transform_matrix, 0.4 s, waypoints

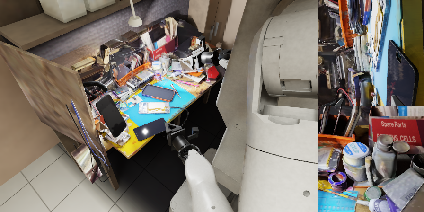R 444 -250 184, 93 -2 -37, -2 -100 -1, 89. L 312 96 44, 90 -40 -16, -14 7 -99, 35. Camera 2 534 770, 43 -52 -74, -77 -64 0
right matrix: 0.367 -0.025 0.930 0.444 -0.015 -1.000 -0.021 -0.250 0.930 -0.006 -0.367 0.184; gripper: 0.089
left matrix: -0.404 -0.143 0.903 0.312 -0.915 0.071 -0.398 0.096 -0.008 -0.987 -0.159 0.044; gripper: 0.035

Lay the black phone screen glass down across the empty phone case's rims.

left matrix: -0.319 -0.046 0.947 0.304 -0.948 0.005 -0.319 0.083 0.010 -0.999 -0.045 0.010; gripper: 0.036
